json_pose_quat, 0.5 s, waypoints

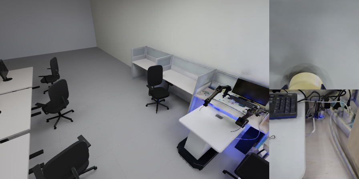R 238 -312 192, 94 -4 -33, -4 -100 0, 69. L 444 211 83, -3 0 -100, -98 -18 3, 30. Camera -2172 -513 1573, 46 71 -54, 84 -55 0
{"right": {"position": [0.238, -0.312, 0.192], "rotation": [0.010, 0.816, -0.017, 0.577], "gripper": 0.069}, "left": {"position": [0.444, 0.211, 0.083], "rotation": [0.011, 0.769, -0.639, -0.013], "gripper": 0.030}}

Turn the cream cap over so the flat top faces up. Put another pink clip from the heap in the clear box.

{"right": {"position": [0.239, -0.312, 0.191], "gripper": 0.070}, "left": {"position": [0.443, 0.214, 0.073], "rotation": [0.006, 0.769, -0.638, -0.017], "gripper": 0.042}}
